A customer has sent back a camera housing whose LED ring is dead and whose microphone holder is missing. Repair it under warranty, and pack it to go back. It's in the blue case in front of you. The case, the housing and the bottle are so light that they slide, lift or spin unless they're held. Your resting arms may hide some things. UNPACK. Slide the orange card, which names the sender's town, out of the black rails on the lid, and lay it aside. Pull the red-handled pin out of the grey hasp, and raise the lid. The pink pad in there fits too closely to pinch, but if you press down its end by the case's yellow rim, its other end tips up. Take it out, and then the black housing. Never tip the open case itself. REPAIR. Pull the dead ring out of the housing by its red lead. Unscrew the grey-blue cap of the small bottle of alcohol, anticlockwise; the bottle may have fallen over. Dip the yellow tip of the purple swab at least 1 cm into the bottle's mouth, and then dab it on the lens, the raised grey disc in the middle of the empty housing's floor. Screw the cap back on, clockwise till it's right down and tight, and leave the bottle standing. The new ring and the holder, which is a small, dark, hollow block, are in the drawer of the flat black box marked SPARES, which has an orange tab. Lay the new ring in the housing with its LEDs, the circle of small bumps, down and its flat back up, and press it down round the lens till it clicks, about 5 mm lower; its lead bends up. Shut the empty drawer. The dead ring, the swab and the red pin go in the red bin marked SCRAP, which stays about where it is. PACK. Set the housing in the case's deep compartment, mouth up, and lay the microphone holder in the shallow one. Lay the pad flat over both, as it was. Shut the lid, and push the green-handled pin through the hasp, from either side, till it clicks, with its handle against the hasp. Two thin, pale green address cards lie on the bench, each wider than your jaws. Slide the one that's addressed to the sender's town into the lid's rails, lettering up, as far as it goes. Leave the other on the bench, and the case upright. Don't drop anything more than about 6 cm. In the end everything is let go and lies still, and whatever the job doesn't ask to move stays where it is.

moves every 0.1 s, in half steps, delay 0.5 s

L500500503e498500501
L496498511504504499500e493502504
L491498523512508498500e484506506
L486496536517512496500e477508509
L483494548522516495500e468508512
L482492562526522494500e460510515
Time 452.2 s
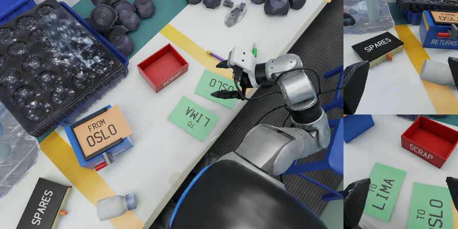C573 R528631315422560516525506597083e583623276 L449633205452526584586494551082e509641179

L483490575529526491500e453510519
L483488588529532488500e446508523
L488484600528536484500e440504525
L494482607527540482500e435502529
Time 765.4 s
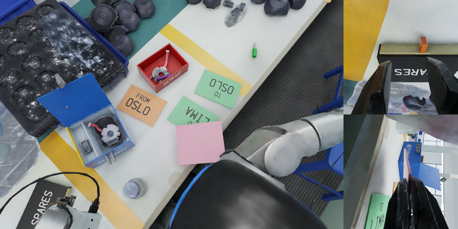C573 R534653266403519484481402496003e590600279 L429655233468594509472499404034e458587192

R404412495476468528498e467530544
R422408482479466525498e467522541
R447416477484468521498e472514532
R470440481489478515498e481508521
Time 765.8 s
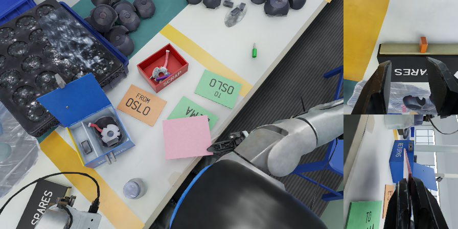C573 R523650271403509479491400501003e587603283 L429655233468594509472499404034e458587192

R487466490495488510498e491504511
R493482498500496506498
R496488501
R494490502
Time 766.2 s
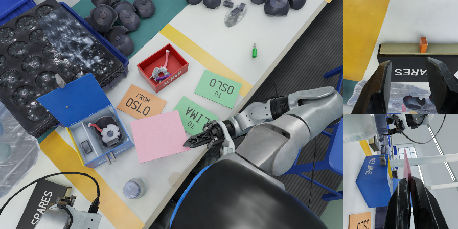C573 R506635269409488459506401514003e582609290 L429655233468594509472499404034e458587192

R494490502
R494490502
R497492503
R498494501
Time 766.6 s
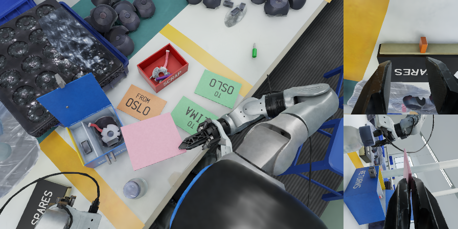C573 R505632268412485455508402517003e580609292 L429655233468594509472499404034e458587192

hold
hold
hold
hold
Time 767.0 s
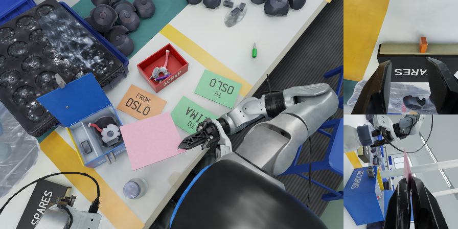C573 R504631268412484455509402517003e580609292 L429655233468594509472499404034e458587192

R496502501e498502501
R490510506503500497498e494510502
R479520512508500494498e490518503
R469534519512500487498e484526506
R457538526515500484498e477534509
R448540534517502483498e469538510
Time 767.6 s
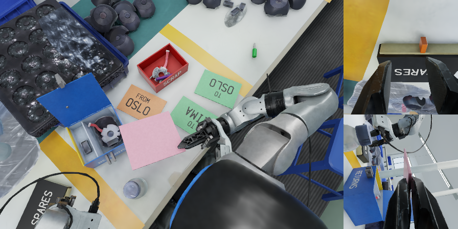C573 R504631268412484455510402516003e580610292 L429655233468594509472499404034e458587192

R442538536519502482498e462542514
R435534537519500482498e453542516
R430528535519498482498e443540519
R428520532517498480498e436536520
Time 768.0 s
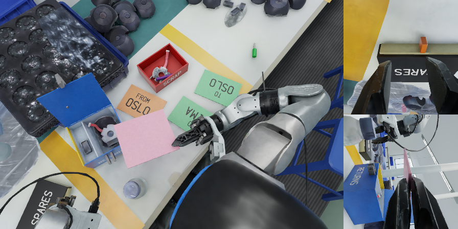C573 R498634271412491453506401510003e577614294 L429655233468594509472499404034e458587192

R431514527516496481498e433528520
R433504520515494484498e429522518
R438498516515492487498e429516516
R444492508515492487498e432510513
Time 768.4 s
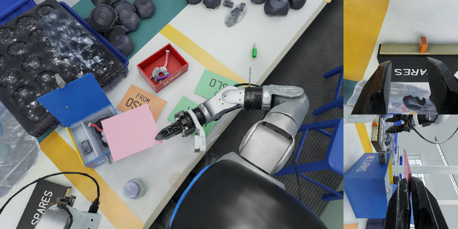C573 R486639276413504452497400498003e568621297 L429655233468594509472499404034e458587192

R453488506514492488498e439504512
R460486505512492492498e447500508
R470486505509494495498e458498507
R480488504506498498498e473498505
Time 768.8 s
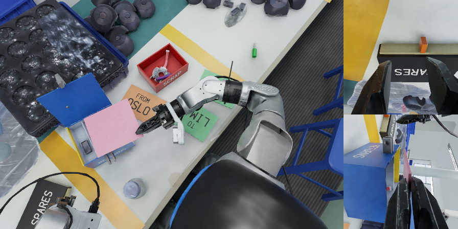C573 R475640279415515449489401489003e558626300 L429655233468594509472499404034e458587192

R488490505e487498503
R491490505
R492490506
R494490505
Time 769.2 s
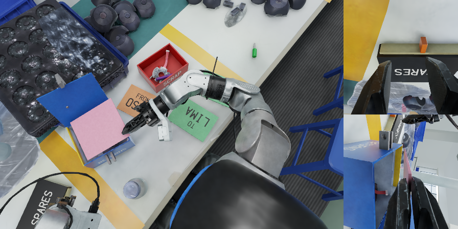C573 R467639279421526445483404479003e547627302 L429655233468594509472499404034e458587192

R493490504
R495490504
R495494504
R497496503
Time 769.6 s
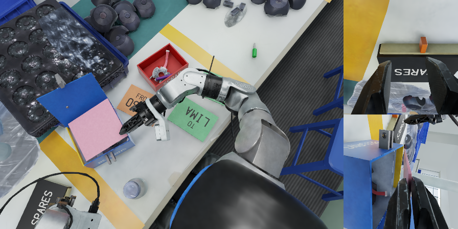C573 R466639279421527445482404478003e545627302 L429655233468594509472499404034e458587192

hold
hold
hold
hold
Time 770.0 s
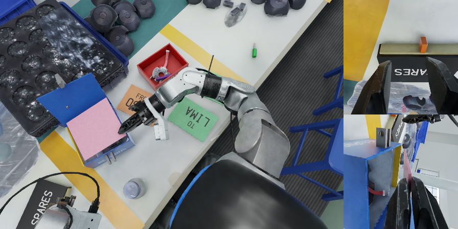C573 R466638279421526445483404478003e545627302 L429655233468594509472499404034e458587192

R500512500500498500498
R500524500499496498498
R502536499499494498498
R505536496500494497498
R505530490
R503524485
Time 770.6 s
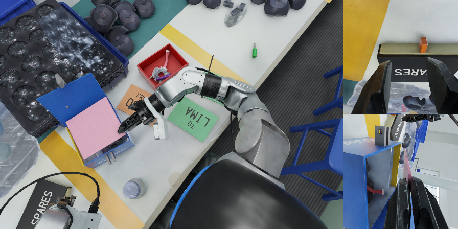C573 R465638279421526445483404478003e544627302 L429655233468594509472499404034e458587192

R498520486490500495498
R495518488481504493498
R496514493484504493498
R499508496492502496498
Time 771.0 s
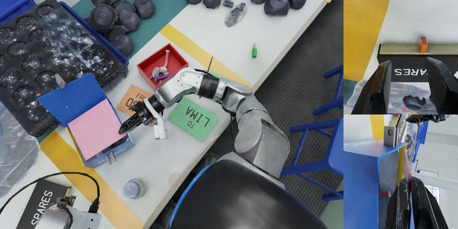C573 R465642279422526443484404478003e543628301 L429655233468594509472499404034e458587192

R502508496
R502506496
R502502496499498498514
R505498496499498498510
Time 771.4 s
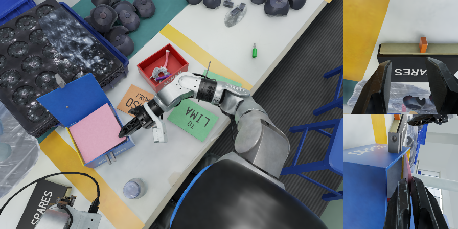C573 R464644277421523443481403486003e542629300 L429655233468594509472499404034e458587192

R514494501499498498506
R524492506
R531492508
R532490507
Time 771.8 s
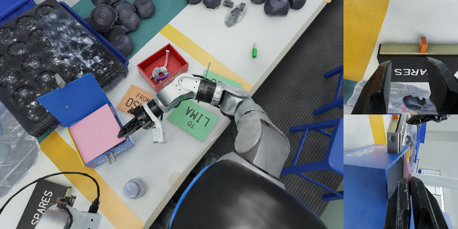C573 R464645277421523443481403486005e543630300 L429655233468594509472499404034e458587192

R529490507
R521490503
R514482501500498503516
R510472502498500501516
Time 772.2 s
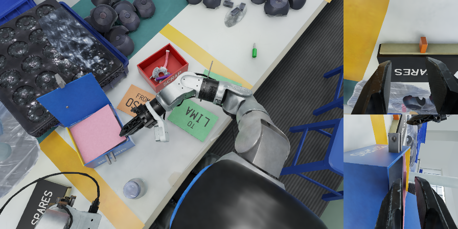C573 R467644279422524443480403487012e545629300 L429655233468594509472499404034e458587192

R508468504500500500508
R508466504
R508466504
R508464504
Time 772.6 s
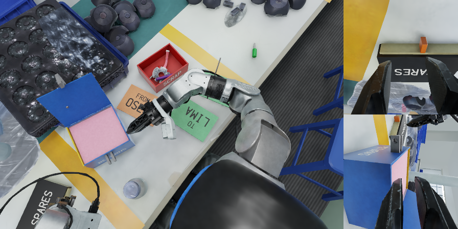C573 R471642280422524443480403487019e548627301 L429655233468594509472499404034e458587192

R507466505
R505474503
R501486502
R500494500
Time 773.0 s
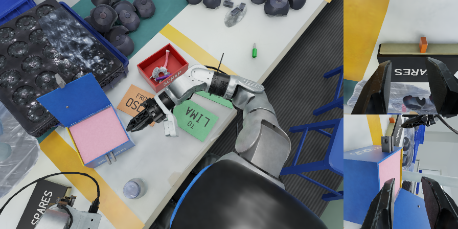C573 R473637280422524442480403486027e550625303 L429655233468594509472499404034e458587192

hold
hold
hold
hold
